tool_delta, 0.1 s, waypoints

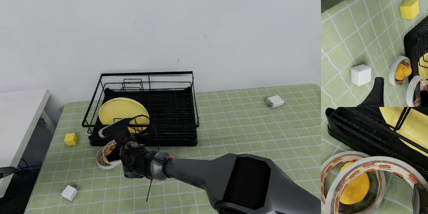R -149 570 370, -31 70 64, 87 -7 50, 10. L -409 477 196, 24 69 68, 26 -72 64, 72. Camera 651, -4 73 68, 100 6 0

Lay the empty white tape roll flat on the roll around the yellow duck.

R513488502499504507490 L501500500500501499499
